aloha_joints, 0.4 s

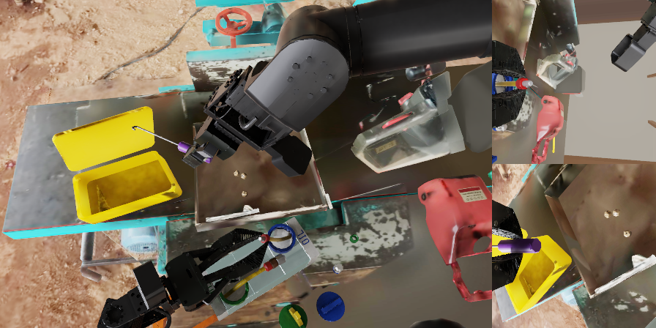R joints 67 -143 -66 -101 54 -38 28, 528 -48 169, 42 30 -86, -60 80 -2, 17. L joints -6 34 -34 -110 25 3 -49, 328 -80 127, 3 -100 -6, -100 -3 0, 15. Camera 173 34 757, 42 -23 -88, -48 -88 0
[-0.107, 0.587, -0.586, -1.926, 0.443, 0.061, -0.860, 0.16, 1.169, -2.500, -1.155, -1.764, 0.935, -0.668, 0.493, 0.18]

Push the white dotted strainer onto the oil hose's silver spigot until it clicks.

[-0.107, 0.587, -0.586, -1.926, 0.443, 0.061, -0.860, 0.00, 1.224, -2.698, -1.073, -1.623, 1.532, -0.604, 0.068, 0.00]
